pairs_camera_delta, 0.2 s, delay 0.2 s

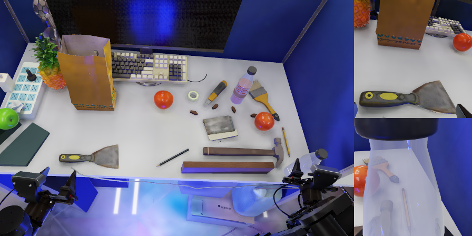R 434 156 827, 15 -78 61, 98 20 2, 53. L -340 162 713, 20 -69 69, 97 6 -22, 88. Camera 846, 10 -51 -86

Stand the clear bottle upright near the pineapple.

R: position x=-7 y=-6 z=-27 rotation rx=+0.1 ry=+0.3 rz=-0.7 grip=-41
